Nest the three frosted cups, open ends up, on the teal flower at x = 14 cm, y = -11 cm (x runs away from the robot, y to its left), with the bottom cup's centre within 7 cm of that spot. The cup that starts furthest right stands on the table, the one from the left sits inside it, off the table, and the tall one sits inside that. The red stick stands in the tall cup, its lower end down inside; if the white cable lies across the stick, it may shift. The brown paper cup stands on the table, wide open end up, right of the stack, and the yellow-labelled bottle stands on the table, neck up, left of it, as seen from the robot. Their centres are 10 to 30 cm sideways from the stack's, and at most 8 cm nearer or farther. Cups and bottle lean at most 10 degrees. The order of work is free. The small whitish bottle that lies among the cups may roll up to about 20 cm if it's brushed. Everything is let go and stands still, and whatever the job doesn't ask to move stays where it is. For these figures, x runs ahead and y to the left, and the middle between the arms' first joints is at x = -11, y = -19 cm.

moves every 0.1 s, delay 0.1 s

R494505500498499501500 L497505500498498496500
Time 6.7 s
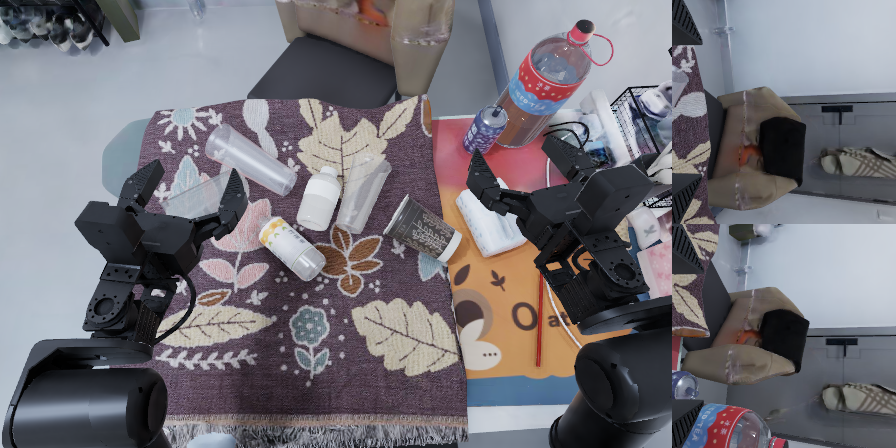C570 R561626333479529593598500522108e581652209 L448627324511527596599500489108e442656196

R488510501495497501500 L493510501496496493500
R485512502492495501500 L490511502493494489500
R485509502491494502500e504498531 L490511501491492487500e521502528
R486507503491494502500e504496534 L489507502491491486500e508500530
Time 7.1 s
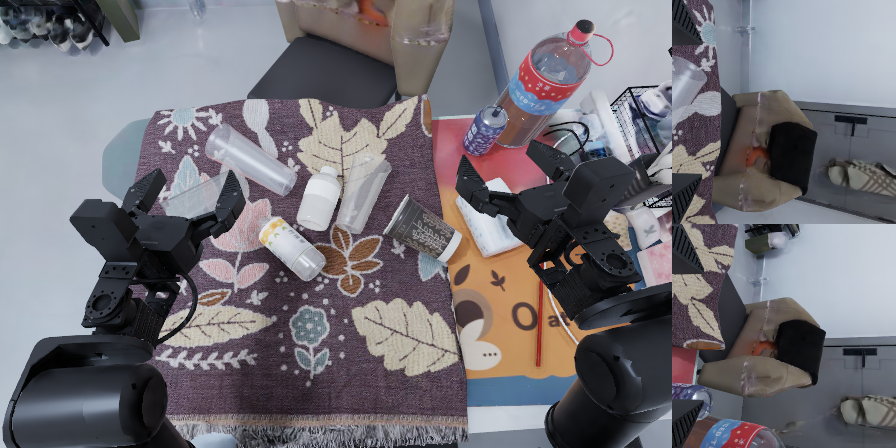C570 R556631332473538589596504527108e581652214 L446632323509534593599487495108e447656200

R492508504491495501500 L487509502490490487500
R490507504491495501500 L482511502489489487500
R494510504490496500500 L483512502488488487500
R492512504488496500500e535480533 L482513501487487486500e492496522
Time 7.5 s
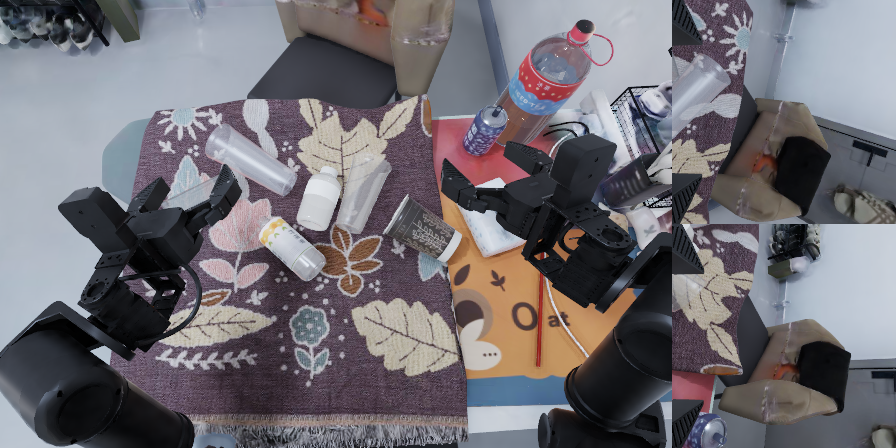C570 R550635332465548581593510534108e587649227 L444636324505545589595471509108e448656210

R490512504487496500500e527480533 L484515501486486485500e492497517
R489513504487496499500 L484517501485485486500
R488513504488497499500 L490517501486487487500
R487512503488498499500 L494513502489489489500e486499501
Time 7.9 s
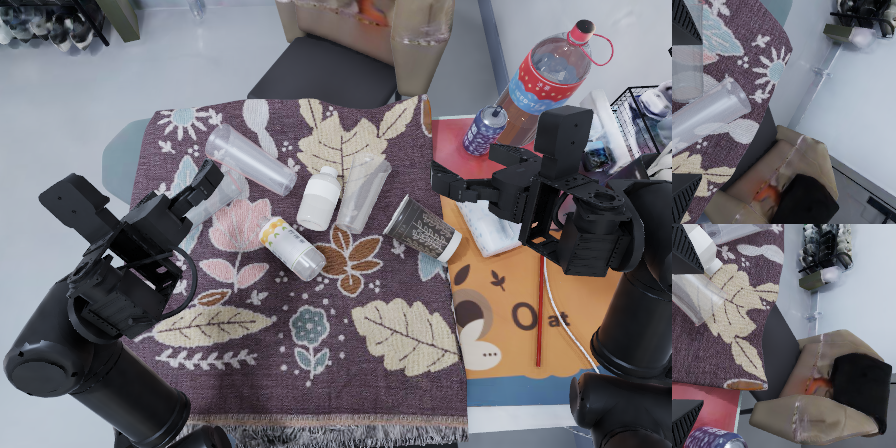C570 R545640333462562569592516537108e597642239 L437641323498560580584458534108e446655215

R487513503488498499500e530474520 L494511501489488490500e470498491
R487513503488499498500e529472519 L494514498489488492500
R489515502488500497500 L496515498490488492500
R487514502489501498500 L494515497489487493500e413468485
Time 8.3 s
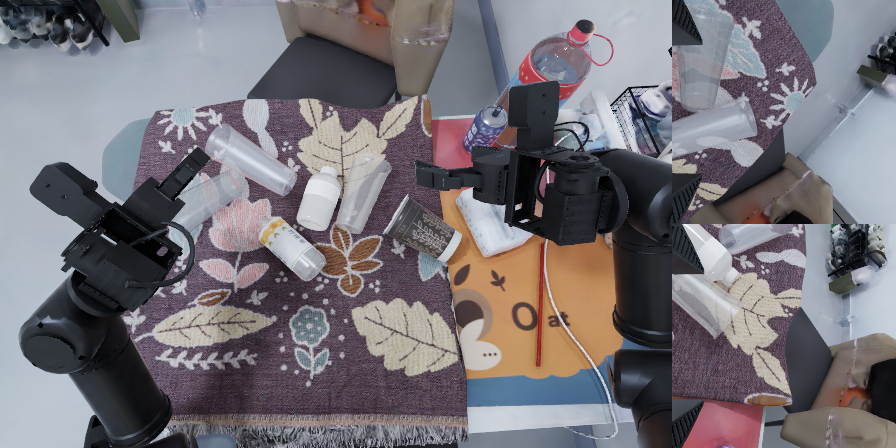C570 R540646333462573556591521535108e605633247 L433645324494572570568452555108e432652214

R487512503489503498500e505481520 L495515497489488493500e412454497
R486512503489504499500e504480520 L495516496489487493500e425447509
R489512503489504498500 L493516497489486493500
R487512502489505498500 L493513498490486494500
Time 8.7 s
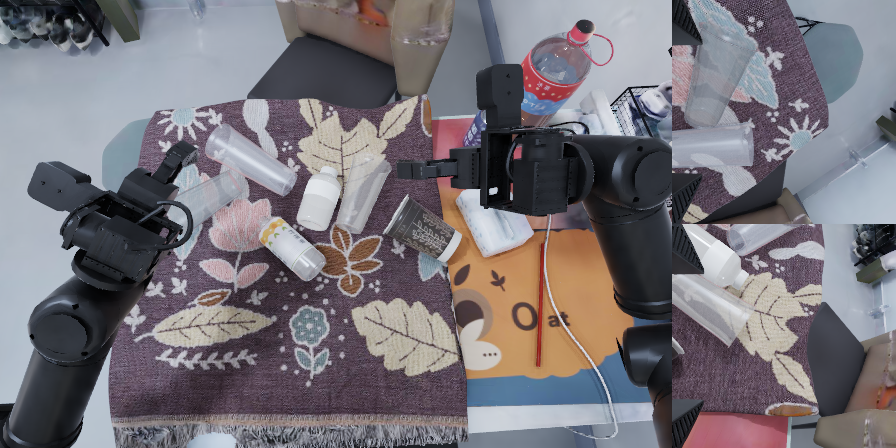C570 R535651334466582545593524527108e605626255 L430651323490582556549454574108e402636213

R485510503490506499500 L492511500491485494500e470454527
R483510503490506500500e495485517 L491510500492485494500
R484510503490506500500e498483517 L491510501493486494500
R488509504491507498500 L491510501493485494500
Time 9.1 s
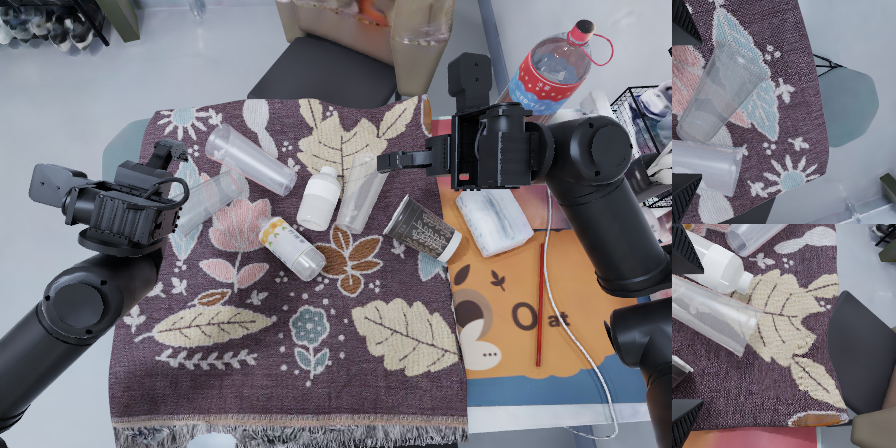C570 R528656335470589534595527514108e601623262 L426656322489590543526461588108e391619223

R485509503491507499500 L490509501492484493500e496474524
R483509503491507500500e489490513 L489508501493484493500
R484510503491508500500e492487513 L488507503494484494500
R489509504492508500500 L492510501493484493500
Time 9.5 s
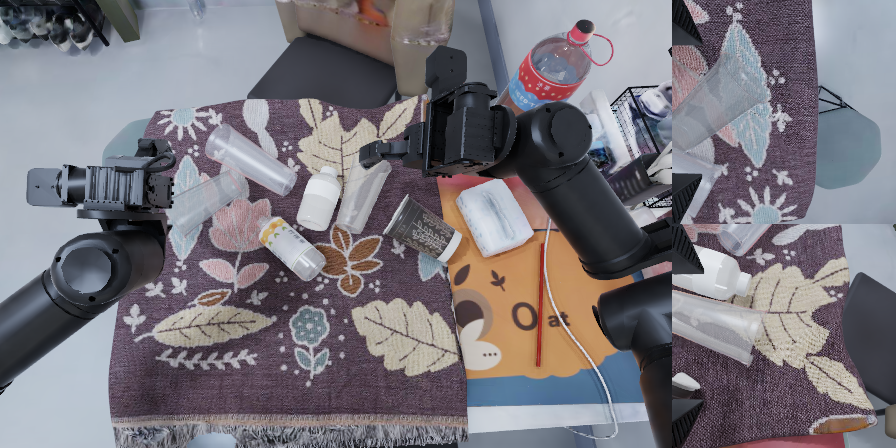C570 R522660336474593525596527500108e596620267 L422661321491595530500470595108e390611231

R489509502492508500500 L492509502494484493500
R492508502492509501500 L494508502494484493500
R492506501492509501500e497488509 L495507502494484493500
R495506501492509501500e501484510 L496505503495484493500
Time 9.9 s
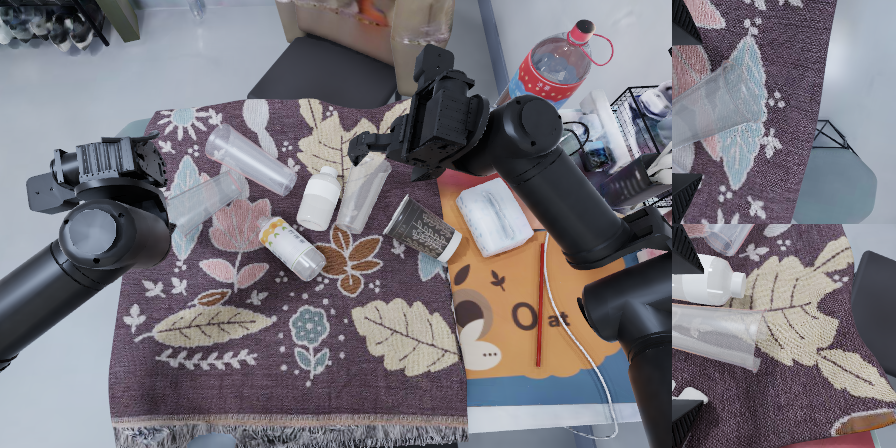C570 R518663336475595516595527484108e591618270 L420665321496598519474480595108e392608238

R498504503493508500500 L497505502495483492500
R498505502494507501500 L499506501494483492500
R496506501495506501500 L499506502495483492500
R497507501497503501500e503488506 L499505502496486494500
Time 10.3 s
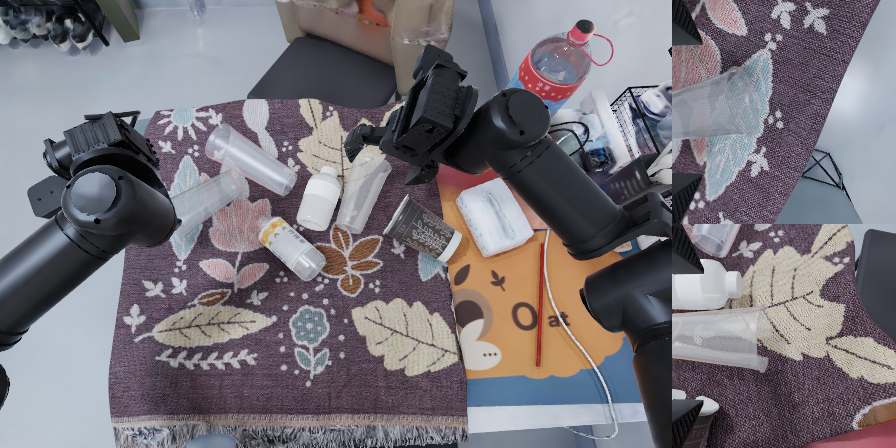C570 R517665337476596510592526471108e590614273 L419668321504599511450492586108e395607243

R497507501e506485506 L499505502497489495500e504495508
R504503503 L499502502499494497500e501494505
L498499502
hold
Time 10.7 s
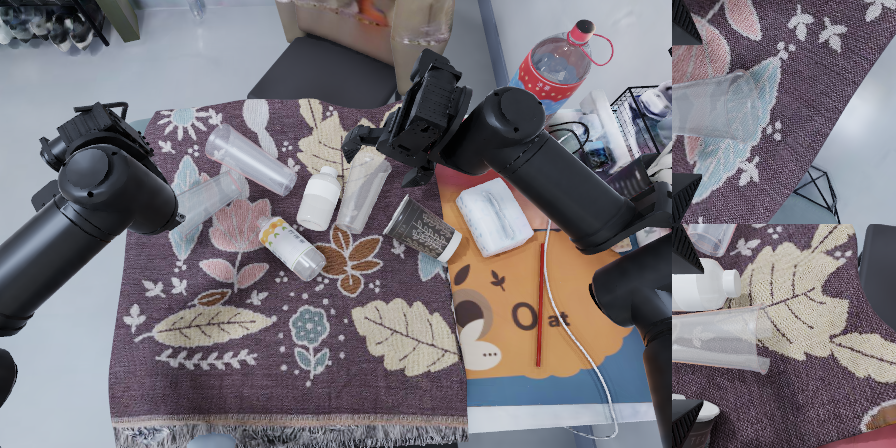C570 R516668337475596508592526470108e591611274 L419670322509599508440498580108e397606246

hold
hold
R499508503 L500509500499499500500
R498517506500499500500 L501518499498498499500
R496526508 L503528497
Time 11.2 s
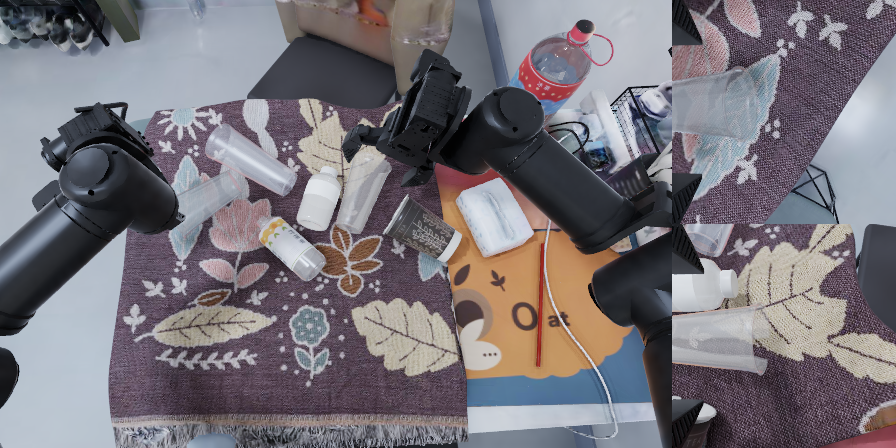C570 R515670338475596509591527470108e590611275 L419671322508599508439499579108e398607246

R495530509 L501531498
R495531509e485497506 L501532498
R496530509e484496506 L501531498
R499520507 L502523498
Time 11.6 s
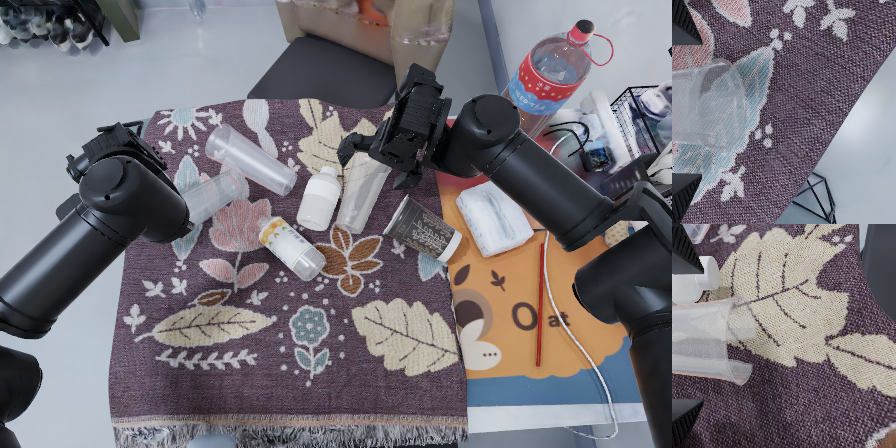C570 R513681342474596508591527470108e585612276 L419683322509599508438500579108e400613245

R499513504 L502515498
R499505502500500499460 L501506500500499500460
R499502500500500499460 L501503500500499500460
R499500500500500500460 L501501500500500500461
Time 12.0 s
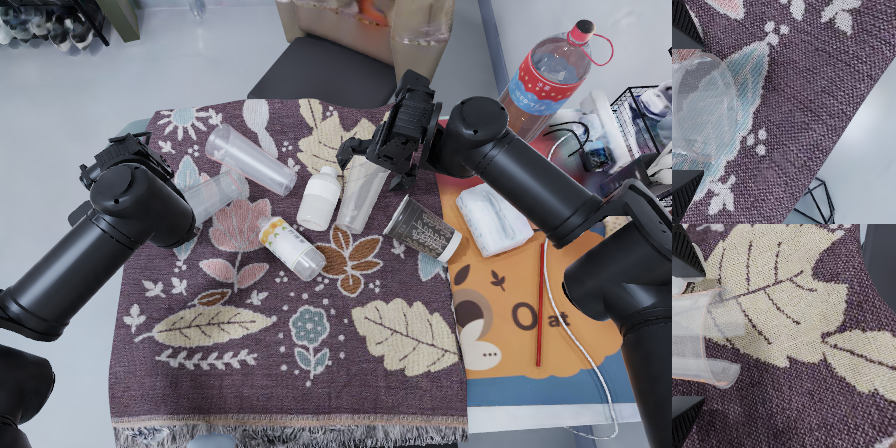C570 R513686344475597508592526470096e582611277 L420688322509599507438500578095e401616245

R500500500500499500476 L500501499500500500477
R500500500500499500486 L500501499500500500486
R500500500500500500486 L500501499500500500486
R499500499500500500486 L500500500500500500486
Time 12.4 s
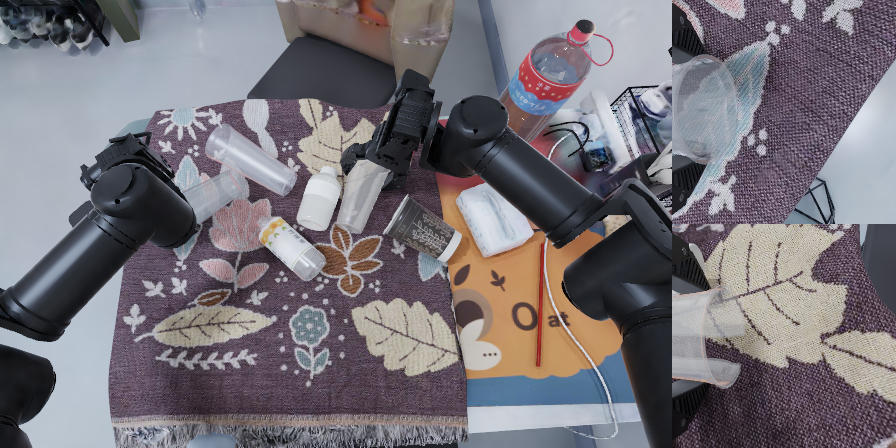C570 R513686344475597508592526470079e582611277 L420688322509599507437500578079e401616245

R501485499 L499485499
R503470498 L499470499
R504453501 L498452503
R505445501 L498445502
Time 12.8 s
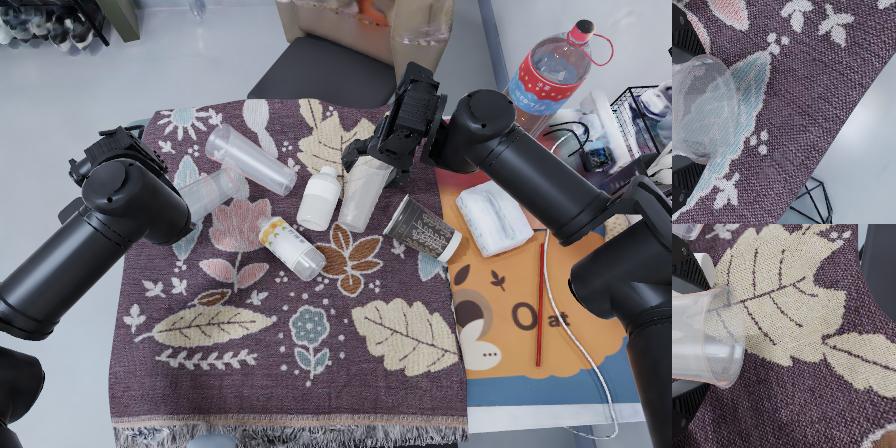C570 R514678342476597507592525470079e584610277 L419681320509599506437501578079e400613245

R503464503 L498464503
R500487503 L499487503
hold
hold
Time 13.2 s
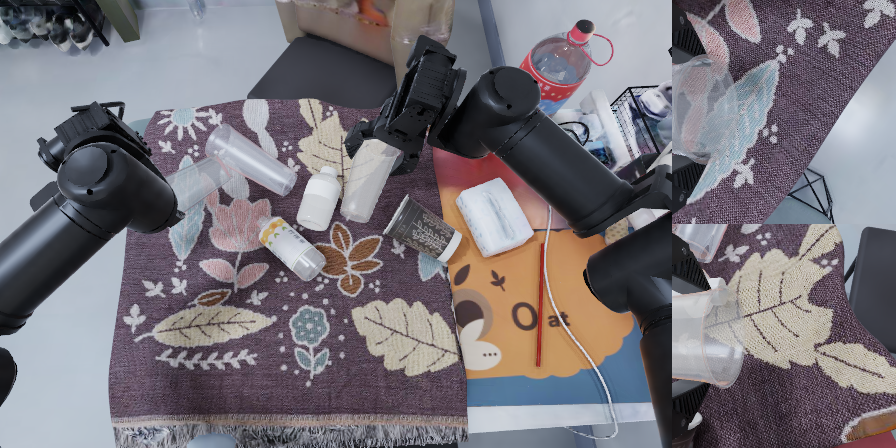C570 R515667343475597508592526470079e587607278 L419670321509599507437500578079e397606246

hold
R499493497 L503491499502504501490
R498486494 L505483497504507502490
R494484490502498501490 L509479494506512504490
R493485488505497501490e517493497 L512480491508516505490
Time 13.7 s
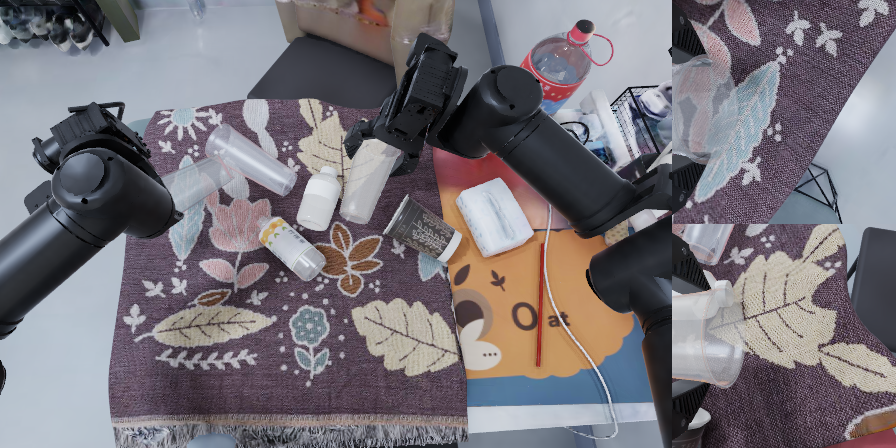C570 R514664341475597508592526471079e588606277 L420665320507599510443496582079e395604244

R493489485507496502490e523493495 L515482489509517505490
R494489485510494502490 L515484488509517505490e485488483
R494491484510493502490 L516484488509517505490e486487483
R492493482510493502490 L516482488509517505490
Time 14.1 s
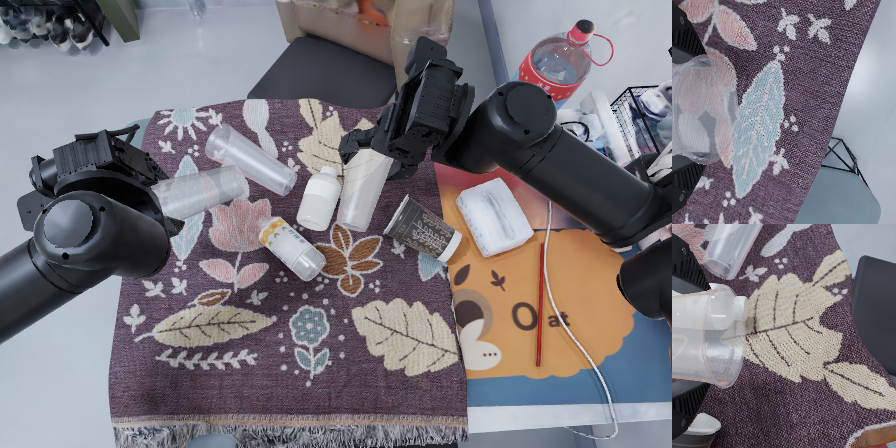C570 R511659336472594517593531480079e596605275 L425658316503598521464481591079e389600237

R492493483510494502490 L517484488509517505490
R492493482509494503490e518498491 L516486487509517505490
R493494482509494503490e519498490 L517486486509516504490
R496495482510494502490 L517485487509516504490
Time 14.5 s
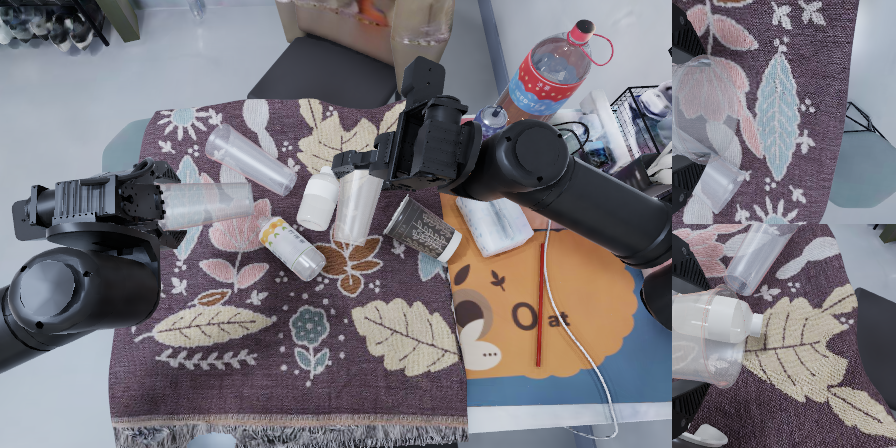C570 R508656329466590527593537493079e603606271 L431651311503594534489467594079e384597230

R494497480510494502490 L517483489510516504490
R495499479509494502490 L516483490510516504490
R496500478509493503490 L517483490510516504490
R497500479510494502490 L517483490510516504490
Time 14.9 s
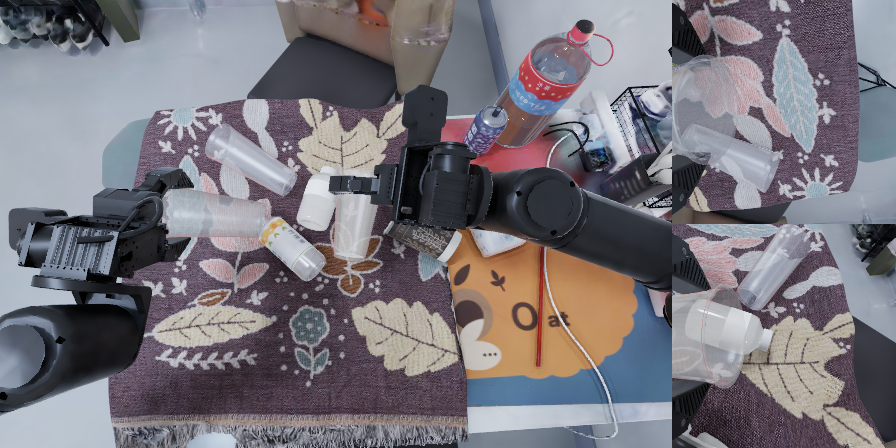C570 R506654321460584537591540507079e609608267 L438644307506588546512453588079e380592220

R498502478509494502490 L517483491510516503490
R497502476509493503490 L516482491510516503490
R501504478509494502490 L515481492510515504490
R500505477509494502490 L515482493510515504490
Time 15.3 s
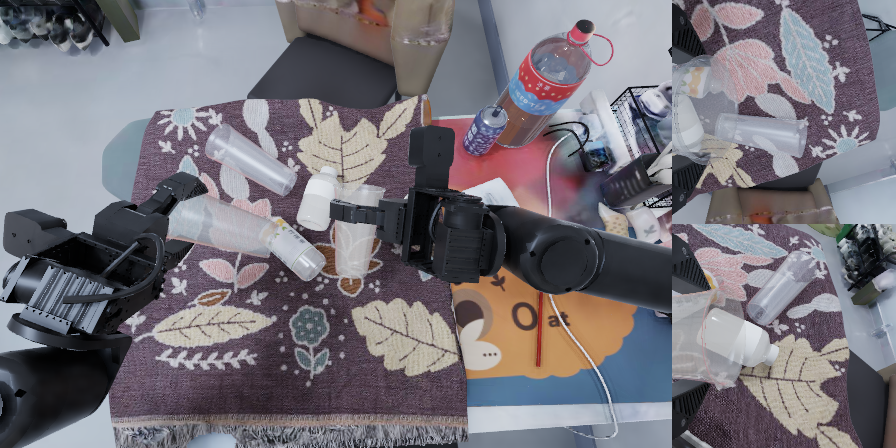C570 R505654314454576546589542521079e616609260 L445637304514581557534442574079e378585209

R500505478509494502490 L516481494511515503490
R501506477508494502490 L515480494511515503490
R502507478508494502490 L515480494511515504490
R502508478509494502490 L514480495512515504490
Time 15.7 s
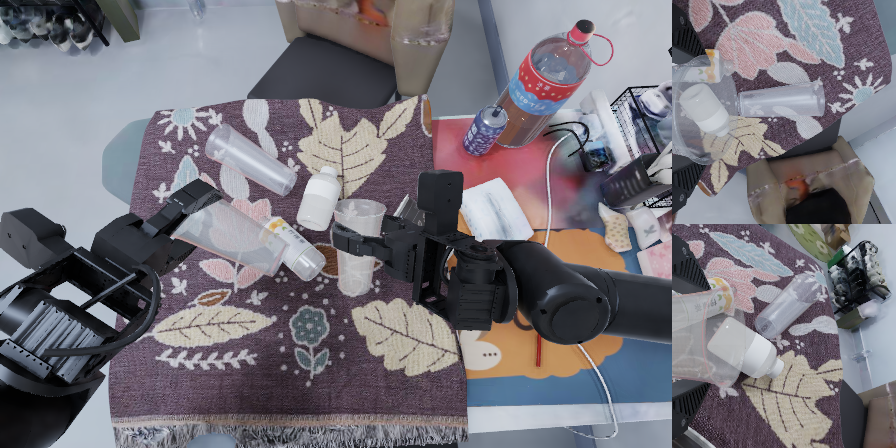C570 R505655306447567552585541534079e622610253 L452629302524573564552434555079e377578198

R501508477509494502490 L515481494512514503490
R500508476508494502490 L515483493512514503490
R498507477508494502490 L517485491512514503490
R497507477508494502490 L516486490511514503490e506483483
